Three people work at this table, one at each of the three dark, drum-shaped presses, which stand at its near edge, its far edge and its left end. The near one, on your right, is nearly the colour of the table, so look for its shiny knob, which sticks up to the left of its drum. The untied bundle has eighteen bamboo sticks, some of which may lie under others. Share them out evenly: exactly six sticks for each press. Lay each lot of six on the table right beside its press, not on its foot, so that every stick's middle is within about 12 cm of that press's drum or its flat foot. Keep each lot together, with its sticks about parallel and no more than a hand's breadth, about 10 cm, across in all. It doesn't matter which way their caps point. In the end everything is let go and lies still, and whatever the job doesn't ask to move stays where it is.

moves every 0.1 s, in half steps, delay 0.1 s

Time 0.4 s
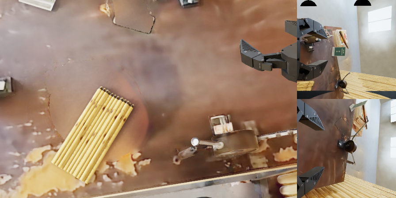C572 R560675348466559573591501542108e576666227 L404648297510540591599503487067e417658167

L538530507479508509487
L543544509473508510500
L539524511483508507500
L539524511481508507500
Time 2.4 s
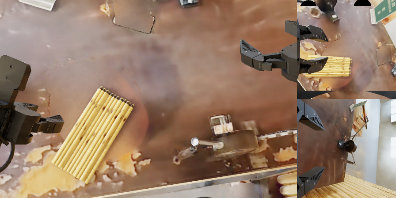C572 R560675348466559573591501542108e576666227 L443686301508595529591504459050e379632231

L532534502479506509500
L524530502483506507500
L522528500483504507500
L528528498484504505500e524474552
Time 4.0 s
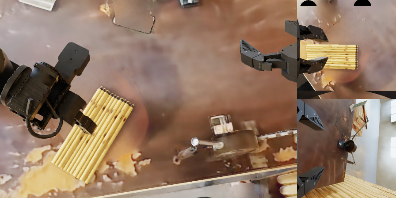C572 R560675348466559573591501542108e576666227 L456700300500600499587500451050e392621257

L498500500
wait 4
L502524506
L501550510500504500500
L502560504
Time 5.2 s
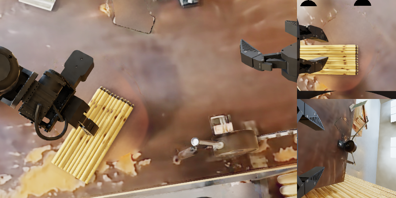C572 R560675348466559573591501542108e576666227 L456711301499600499586500449050e395626257

L502508500500500500494e500492504
L502504498498500500494e500490504
L500500502500500500488
L500500500500500500488
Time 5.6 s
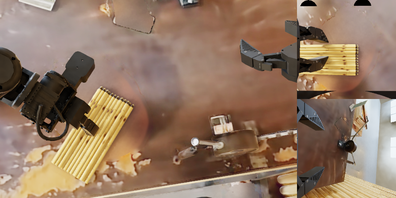C572 R560675348466559573591501542108e576666227 L456713301500600499586500450043e395625258

L500500500500500500488
L500500500500500500488
L500500500500500500488
L500500500500500500488
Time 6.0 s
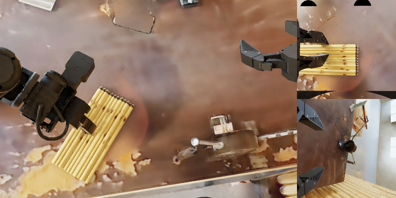C572 R560675348466559573591501542108e576666227 L456713301500600499586500449029e395625258

L500500500500500500488
L500502500500500500488
L500502500500500500488
L500502500500500500494
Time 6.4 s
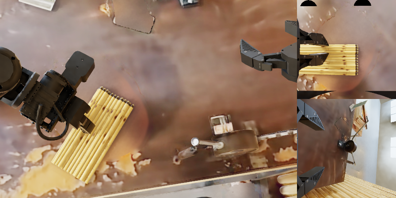C572 R560675348466559573591501542108e576666227 L456713301500600499586500449023e395625258

L500502500500500500494
L500494500500500500494
L500486500500500500504
L500470500
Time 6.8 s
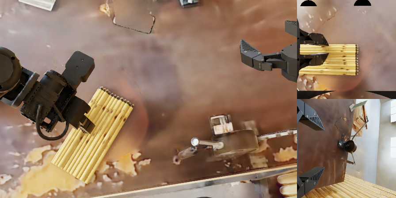C572 R560675348466559573591501542108e576666227 L456712301500600499586500450023e395625258

L498460502
L498472504
L498490504
hold
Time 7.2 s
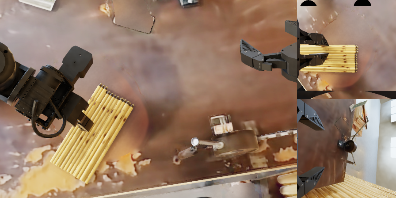C572 R560675348466559573591501542108e576666227 L456707301500600499586500449023e394623258

hold
L485500513500490500500
L468500526500482500500
L449500540500474502500
L444498548500470500500
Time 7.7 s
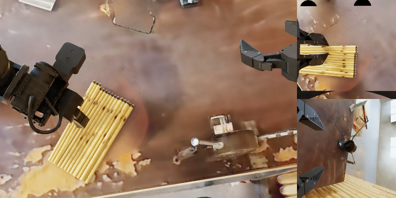C572 R560675348466559573591501542108e576666227 L452707304500600498590500456023e393622257

L457498537502478500500
L457500537502478500500
L453500543500472500500
L455500539500476500500
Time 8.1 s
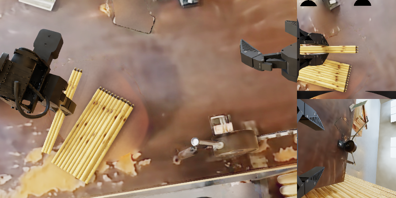C572 R560675348466559573591501542108e576666227 L443707312500600499596500472023e391621256

L453498539500476500500
L449498542500472500500
L455498539502476500500
L455500539502474500500
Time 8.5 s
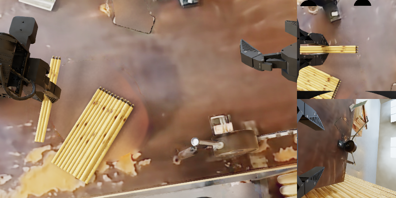C572 R560675348466559573591501542108e576666227 L434708319500600498599500490023e391620256

L449504544500468500500
L464502532500478500500
L478504523500486500500
L482510521500486498500
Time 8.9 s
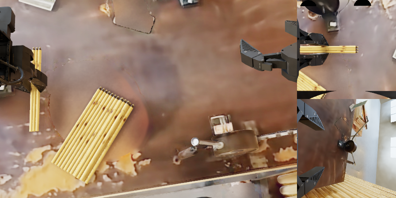C572 R560675348466559573591501542108e576666227 L425709326500600498600500507023e391620257

L478522521500488500500
L483534515
L496528506
L500516500
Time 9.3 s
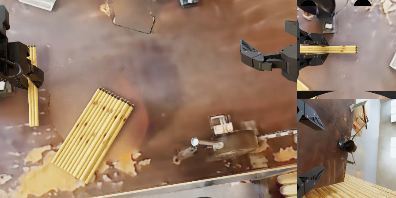C572 R560675348466559573591501542108e576666227 L422713329500600499599500512023e393621259

L502506500500500500514
L502504500500502498511
L502502500500500498508
hold
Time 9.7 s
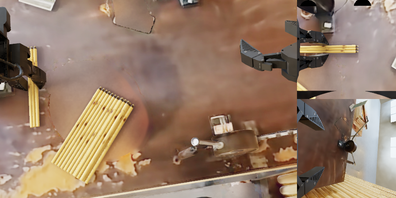C572 R560675348466559573591501542108e576666227 L422714329500600499599500512031e394621259

hold
hold
hold
L502474500
L502450498
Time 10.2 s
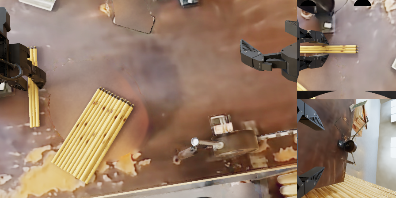C572 R560675348466559573591501542108e576666227 L422714329500600498599500512032e394621259

L521446487502510500513
L542458471502518500513
L546472469500518500510e489508487
L544486467500518500500e495514490
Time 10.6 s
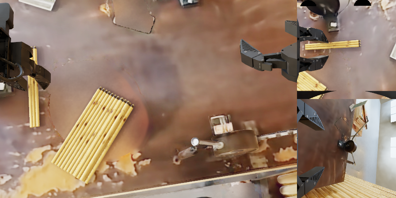C572 R560675348466559573591501542108e576666227 L427705325500600499600500505043e391619257

L555498460500522498500
L561502454500524500500
L559502454500524500500
L560502452500522500500
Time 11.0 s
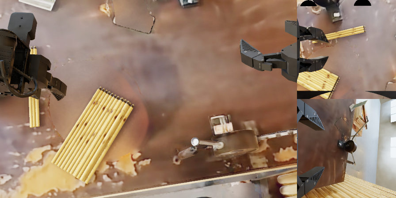C572 R560675348466559573591501542108e576666227 L438704318500600499600500490045e390621255

L557502454500522500500
L559502454500524500500
L561502454500524500500
L562502452500524500500
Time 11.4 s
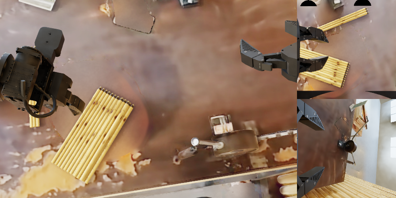C572 R560675348466559573591501542108e576666227 L450704309500600499597500475045e391623255

L559502454500524500500e513496513
L555502458498522500500e513492517
L542500467500518500500
L534500474500512500500
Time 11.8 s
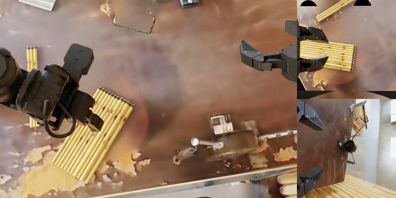C572 R560675348466559573591501542108e576666227 L461704300500600499592500461045e393623257

L521500483500508500500
L521502485500508500500
L517502487500508500500e505484512
L519502485500508500500e505482512
